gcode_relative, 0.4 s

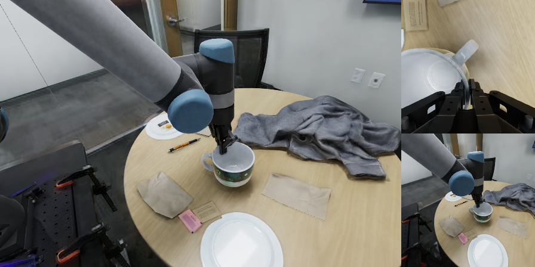R 578 -46 91, -1 -6 -100, 4 100 -6, 7. Camera 316 -423 524, 35 69 -63, 86 -51 -8

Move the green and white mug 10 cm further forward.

G91 G1 X0.4 Y0.3 Z-11.7 A0.0 B0.0 C0.0 S0.2
